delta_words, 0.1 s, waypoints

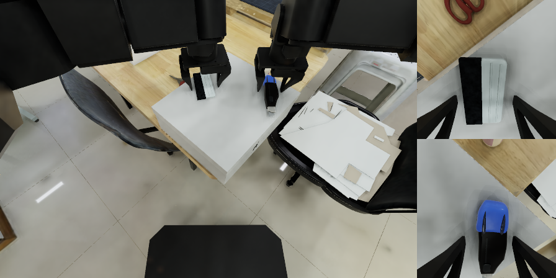R 159 352 357, 0 100 -1, 100 0 -6, 57. L -11 358 375, -1 100 0, 98 1 18, 70. Base. Camera 473, 0 87 50, 100 1 0

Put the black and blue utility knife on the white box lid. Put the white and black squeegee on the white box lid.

R down 1 near 2 tipaway 0 open 1 L right 1 up 4 near 2 tipaway 0 open 1 B500500501
